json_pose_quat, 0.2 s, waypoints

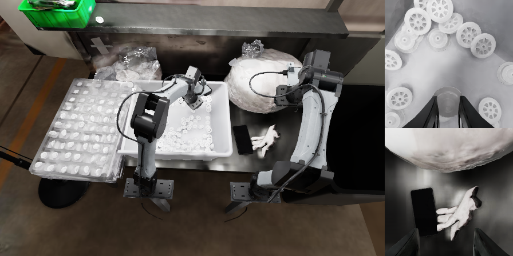R 275 -280 306, 44 0 -90, -1 -100 -1, 46. L 410 35 69, 24 -27 -93, -78 -62 -2, 20. Camera -178 38 901, 48 1 -88, 4 -100 0
{"right": {"position": [0.275, -0.280, 0.306], "rotation": [0.002, -0.974, 0.004, -0.227], "gripper": 0.046}, "left": {"position": [0.410, 0.035, 0.069], "rotation": [0.070, 0.884, -0.430, 0.170], "gripper": 0.020}}

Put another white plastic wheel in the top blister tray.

{"left": {"position": [0.413, 0.064, 0.092], "rotation": [0.067, 0.896, -0.399, 0.184], "gripper": 0.015}}
